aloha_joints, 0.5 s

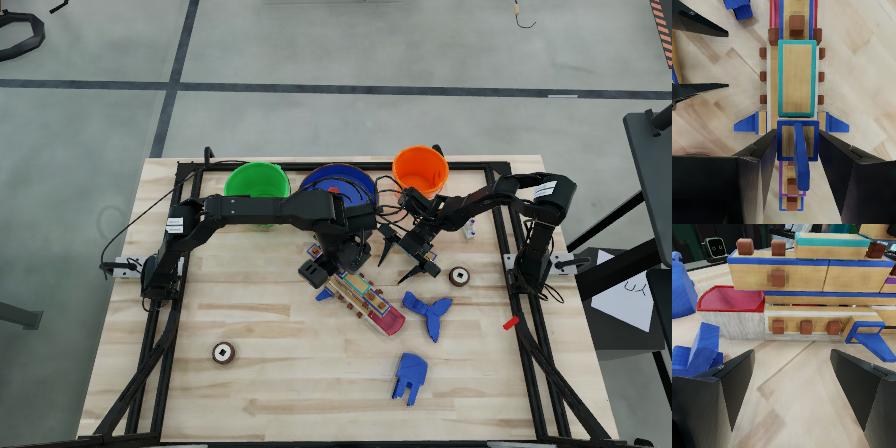R joints -30 106 36 6 -62 -62, 27 -121 46, -64 64 -42, 70 72 3, 63. L joints 7 122 109 -68 11 50, 17 6 126, -18 -18 -97, -72 70 0, 31. Camera -297 9 1021, 43 1 -90, -1 -100 -2
[0.123, 2.123, 1.904, -1.179, 0.197, 0.866, 0.39, -0.531, 1.857, 0.634, 0.113, -1.081, -1.078, 0.78]

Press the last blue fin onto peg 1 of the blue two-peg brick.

[0.119, 2.117, 1.874, -1.147, 0.190, 0.865, 0.20, -0.531, 1.857, 0.634, 0.113, -1.081, -1.078, 0.78]
